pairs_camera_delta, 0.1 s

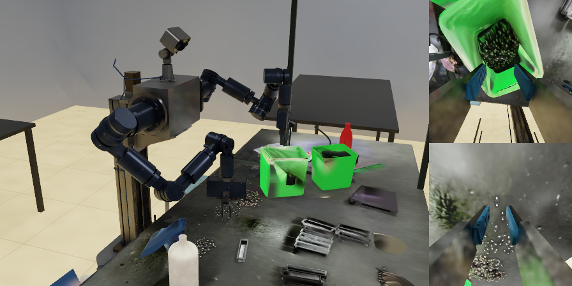R 50 294 1704, 0 94 34, -99 -5 12, 24. L 318 -12 1926, 1 94 34, -28 32 -90, 41. Base. Camera 911, 0 -94 -34

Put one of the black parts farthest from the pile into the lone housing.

R: position x=+1 y=+4 z=+2 rotation rx=+0.4 ry=+0.0 rz=-0.2 grip=+1 | L: position x=+0 y=+0 z=+0 rotation rx=-0.1 ry=+0.0 rz=-0.1 grip=-1 | base forward=+0 left=+0 turn_left=+0.0
